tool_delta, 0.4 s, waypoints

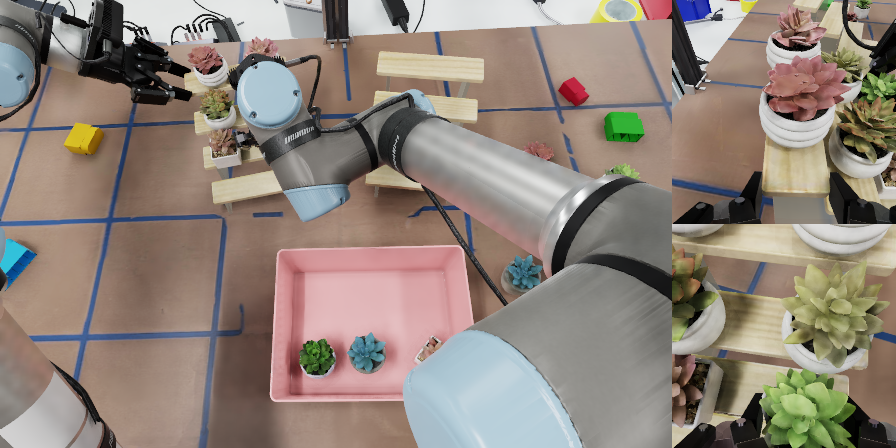R -143 676 485, -15 89 44, 95 0 32, 58. L -309 625 574, 75 64 14, 19 0 -98, 51. Camera 802, -4 91 41, 100 4 0

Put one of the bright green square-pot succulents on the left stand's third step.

R501500506500500500516 L500500500500500500460
